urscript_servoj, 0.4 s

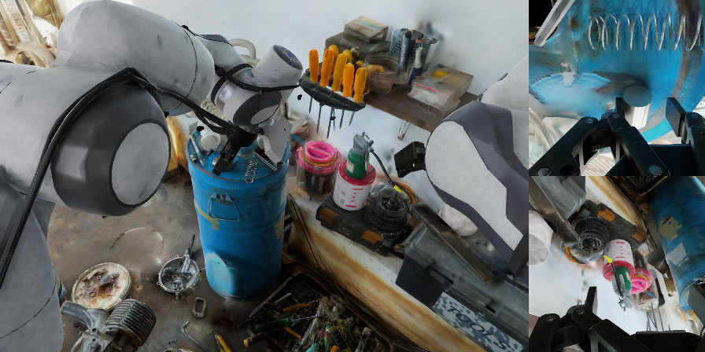R joints -2 -63 -9 -161 -2 127 -9, 351 -300 739, 49 3 -87, -2 100 2, 88. L joints -23 17 -3 -107 31 117 -117, 588 76 558, 15 42 -89, -96 28 -3, 45. Camera -110 5 1150, 74 -4 -67, -3 -100 2
servoj([-0.0383, -1.1057, -0.1536, -2.8043, -0.0431, 2.2167, -0.1591]) # right
rq_move(0) # right
servoj([-0.4061, 0.2985, -0.0544, -1.8643, 0.5466, 2.0362, -2.0500]) # left
rq_move(124) # left

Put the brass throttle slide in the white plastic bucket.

servoj([-0.4115, 0.3213, -0.0531, -1.8458, 0.5585, 2.0387, -2.0677]) # left
rq_move(125) # left
